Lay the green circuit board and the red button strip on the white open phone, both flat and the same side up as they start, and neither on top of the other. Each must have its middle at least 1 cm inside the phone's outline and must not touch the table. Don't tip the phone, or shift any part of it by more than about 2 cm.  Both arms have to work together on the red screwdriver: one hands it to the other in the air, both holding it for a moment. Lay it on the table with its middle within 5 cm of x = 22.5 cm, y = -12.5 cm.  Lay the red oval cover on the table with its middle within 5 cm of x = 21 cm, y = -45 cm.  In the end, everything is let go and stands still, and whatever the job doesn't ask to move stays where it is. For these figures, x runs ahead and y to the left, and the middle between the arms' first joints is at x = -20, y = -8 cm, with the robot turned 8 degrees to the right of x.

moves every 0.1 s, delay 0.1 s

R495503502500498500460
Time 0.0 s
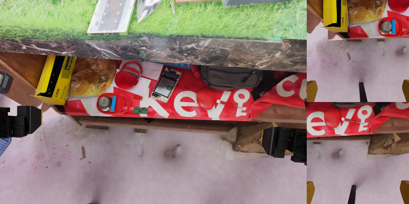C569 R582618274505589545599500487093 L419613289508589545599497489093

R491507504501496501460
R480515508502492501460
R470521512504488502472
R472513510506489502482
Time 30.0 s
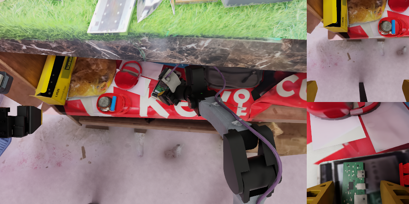C569 R510686338441568544562503578048 L419613289508589545599497489093

R517439498505497501500
R527438502510495501500
R538447502512493502500
R541458500512491502500
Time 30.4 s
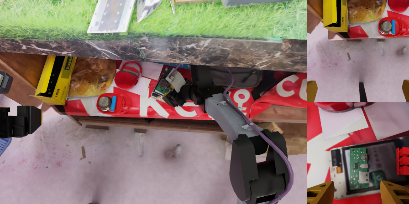C569 R517682335444573539562505578048 L419613289508589545599497489093

R536466496511490503500
R532471492511488503500
R530472490511488503500
R532471491511487503500
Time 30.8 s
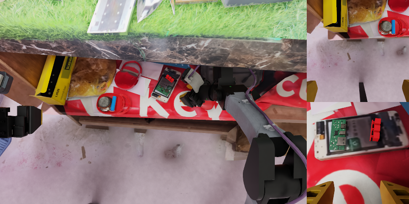C569 R532682333444573538559503580048 L419613289508589545599497489093

R522469494511489503500
R523469494512489503482
R524470495512489503482
R528471495512489503490
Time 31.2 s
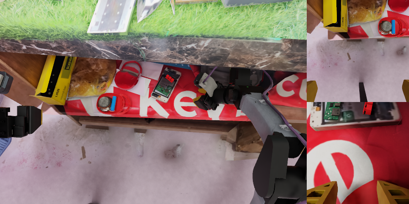C569 R543683329443574536554502584036 L419613289508589545599497489093

R534473495511489503500
R536475496511489502500
R534477498511489502500
R533484496510488502500
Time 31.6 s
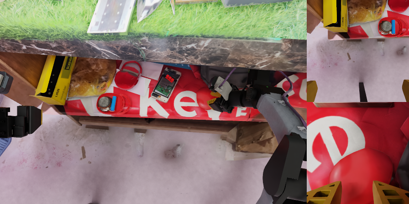C569 R557681326442574535550498587031 L419613289508589545599497489093

R532491494508488503500
R531493493506489503500
R519490495506491504500
R514488496506492504500
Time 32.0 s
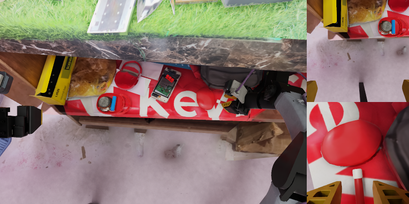C569 R570683323441574533543494590031 L419613289508589545599497489093

R510487498506493504500
R511487500506493504500
R511488501506495505500
R511488501506496505500
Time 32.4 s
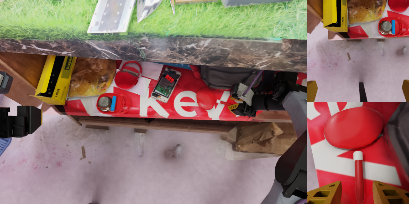C569 R575683321441574530538493592031 L419613289508589545599497489093

R507488501505496505500
R504487502505496505500
R503486503506497505500
R504486503505498505500
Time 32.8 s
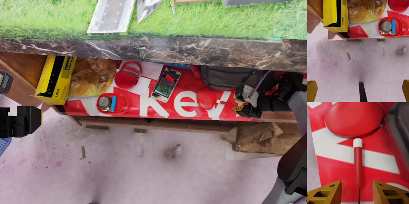C569 R579684320440574529536493593031 L419613289508589545599497489093

R505487503505498505500
R503487504505498505500
R500487504505499505500
R497486505505499505500
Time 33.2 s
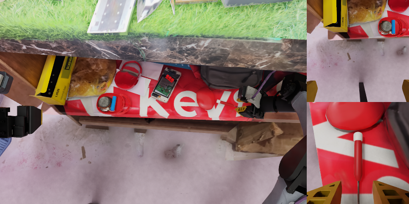C569 R581684319440574529535492593031 L419613289508589545599497489093

R496486505505499505500
R496486505505499505500
R496486505505500505500
R497487505504500504500
